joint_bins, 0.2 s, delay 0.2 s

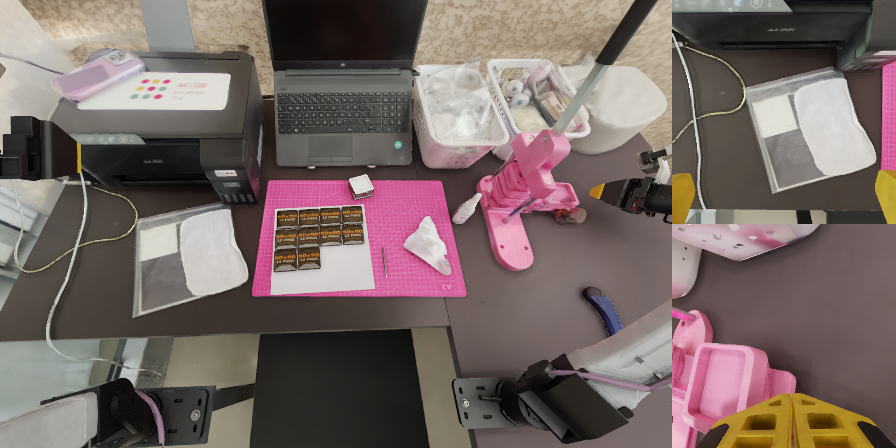R joints -52 140 115 -62 -49 -46, 390 -614 70, 62 43 -65, 9 -87 -49, 0. L joints 13 78 97 -81 5 11, 285 358 313, 47 2 -88, 2 -100 -1, 94. Camera 56 0 562, 48 -3 -88, -3 -100 2

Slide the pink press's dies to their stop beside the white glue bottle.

128 128 123 134 128 129 0 128 128 128 128 128 128 255
